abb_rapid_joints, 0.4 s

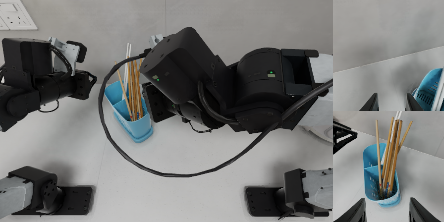R joints 75 78 70 -35 30 35, 179 30 266, 65 48 -59, 50 -85 -14, 44. L joints -15 52 35 -19 0 0, 296 230 186, 79 -21 -58, -26 -97 0, 28. Camera -81 1 572, 56 1 -83, 1 -100 -1
T_ROB_R: MoveAbsJ [74.7,77.8,69.6,-35.1,30.0,35.2], vmax, fine, tool0;
T_ROB_R: g_MoveTo 44.0;
T_ROB_L: MoveAbsJ [-15.3,52.0,34.9,-18.6,0.0,-0.1], vmax, fine, tool0;
T_ROB_L: g_MoveTo 27.7;

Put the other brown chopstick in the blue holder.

Stop;
